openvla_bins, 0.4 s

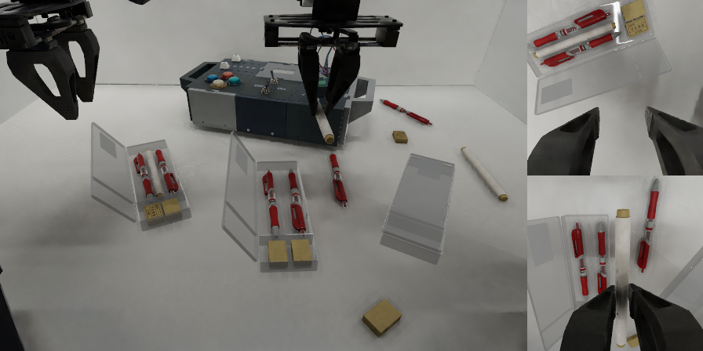R 74 -91 413, -1 80 60, 100 -1 3, 11. L -221 -94 364, 0 80 60, 4 60 -80, 40. Camera 312, 0 -81 -59

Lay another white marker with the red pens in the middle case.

111 159 136 128 127 127 0 128 128 128 128 128 128 147
